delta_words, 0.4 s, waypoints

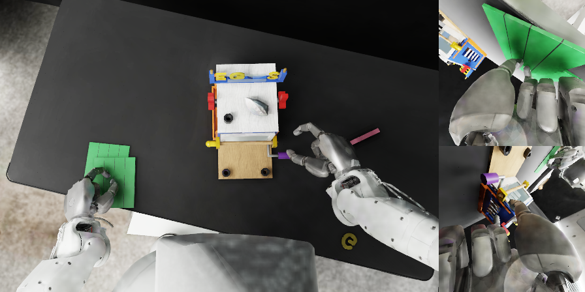R 192 904 143, -68 69 25, -37 -3 -93, 40, tips -49 -71 199, -46 -120 200, -24 -78 96, -5 -82 91, 16 -87 80. L -298 995 64, 39 79 47, -79 2 62, 9, tips -40 86 192, -41 101 192, -25 77 99, -5 79 94, 14 83 85. Camera 1012, 0 99 15, 100 0 0

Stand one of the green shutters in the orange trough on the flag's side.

R right 0 open 2r500500500 L right 2 down 1 near 5 tipaway 0 open 1t500500500
